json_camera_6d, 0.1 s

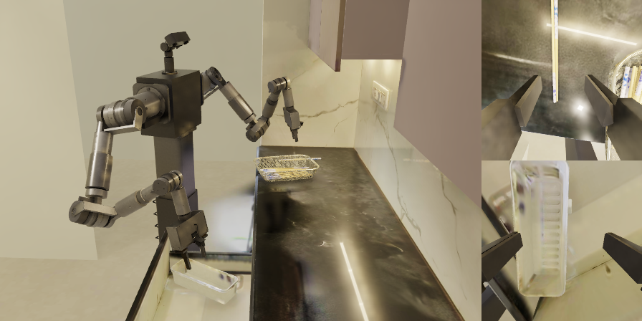R -156 346 1478, 22 96 20, -53 29 -80, 80. L 285 -118 2216, 21 91 36, 15 33 -93, 42. Camera 989, 0 -94 -34
{"right": {"position": [-0.156, 0.346, 1.478], "rotation": [0.821, -0.068, -0.567, -0.528, 0.288, -0.799], "gripper": 0.080}, "left": {"position": [0.285, -0.118, 2.216], "rotation": [0.967, -0.245, 0.065, 0.147, 0.332, -0.932], "gripper": 0.042}}

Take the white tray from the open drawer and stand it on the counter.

{"right": {"position": [-0.156, 0.347, 1.479], "rotation": [0.820, -0.067, -0.568, -0.528, 0.295, -0.797], "gripper": 0.079}, "left": {"position": [0.285, -0.118, 2.216], "rotation": [0.967, -0.246, 0.065, 0.147, 0.332, -0.932], "gripper": 0.043}}
